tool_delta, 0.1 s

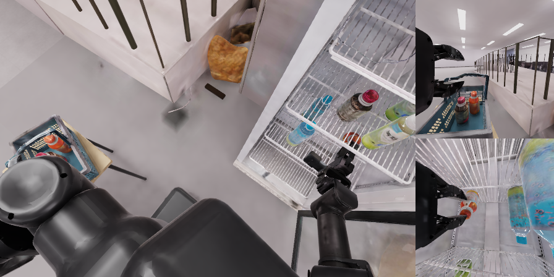R 579 832 244, 62 30 73, 19 -95 23, 46. L -568 654 140, -49 16 85, 9 99 -13, 59. Camera 937, 0 95 32, 100 0 0

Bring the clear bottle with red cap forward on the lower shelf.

R500498499498500500499 L500500500500500500501
